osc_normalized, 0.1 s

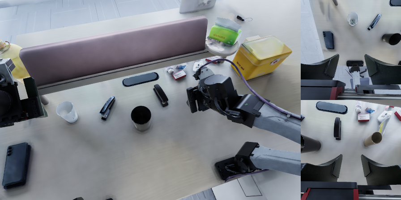R 279 -208 146, 78 10 -62, 14 -99 3, 64. L 272 351 324, 48 0 -88, 0 -100 0, 87. Camera -24 80 747, 50 -15 -85, -29 -96 0

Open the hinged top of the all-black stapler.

[0.013, 0.065, -0.060, 0.000, -0.064, 0.006, -0.47, 0.000, 0.000, 0.000, 0.000, 0.000, 0.000, -1.00]
